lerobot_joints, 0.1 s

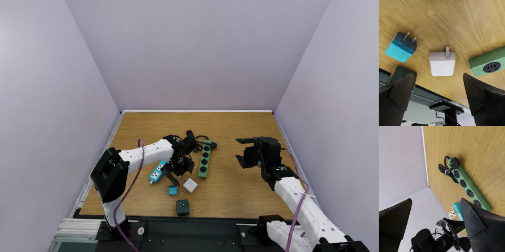R joints 6 56 37 -12 -5 89, 321 -222 190, 83 17 -53, -52 -8 -85, 83. L joints -46 106 80 -64 -3 -95, 222 43 74, 4 3 -100, 76 -65 1, 83. Camera -122 -21 828, 67 5 -74, 3 -100 -3
{"right_j1.pos": 5.9, "right_j2.pos": 56.0, "right_j3.pos": 36.6, "right_j4.pos": -12.3, "right_j5.pos": -5.1, "right_j6.pos": 88.8, "right_grip.pos": 100, "left_j1.pos": -46.0, "left_j2.pos": 105.5, "left_j3.pos": 79.6, "left_j4.pos": -63.6, "left_j5.pos": -3.1, "left_j6.pos": -94.8, "left_grip.pos": 100}

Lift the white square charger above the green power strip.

{"right_j1.pos": 6.3, "right_j2.pos": 56.0, "right_j3.pos": 38.0, "right_j4.pos": -12.5, "right_j5.pos": -6.1, "right_j6.pos": 91.1, "right_grip.pos": 100, "left_j1.pos": -46.5, "left_j2.pos": 107.6, "left_j3.pos": 81.4, "left_j4.pos": -64.2, "left_j5.pos": -0.2, "left_j6.pos": -96.3, "left_grip.pos": 100}
